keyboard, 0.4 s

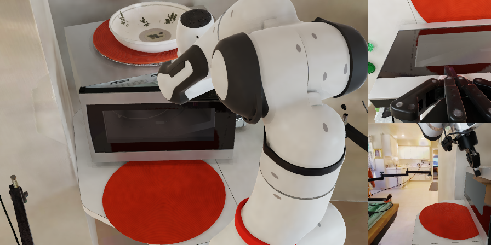R 26 754 1018, 2 93 36, -100 1 4, 2. Camera 1028, -1 63 77, 100 1 0

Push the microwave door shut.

> a7 f1 w43 i1 q3
